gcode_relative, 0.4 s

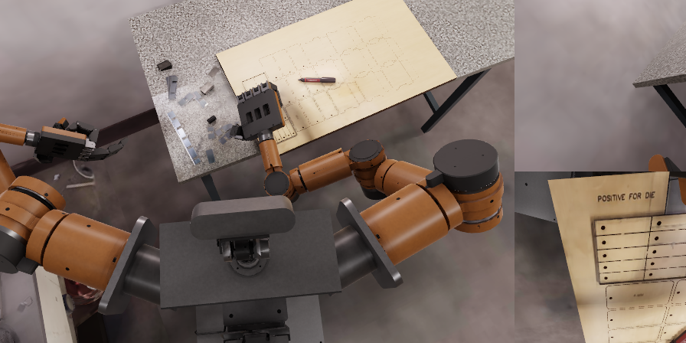R 435 -67 61, 18 -25 -95, -87 41 -27, 43, tips -95 -77 146, -99 -119 151, -75 -136 150, -37 -90 44, -19 -109 35. L 438 516 94, 94 2 -35, 1 -100 -1, 151, tips -94 46 167, -183 208 115, -159 231 111, -37 91 43, -19 109 34. Camera -159 -22 1264, 31 -1 -95, -9 -100 -1

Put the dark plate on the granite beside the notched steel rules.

T1 G91 G1 X14.0 Y22.8 Z-5.1 A0.4 B0.7 C10.0 S42.4
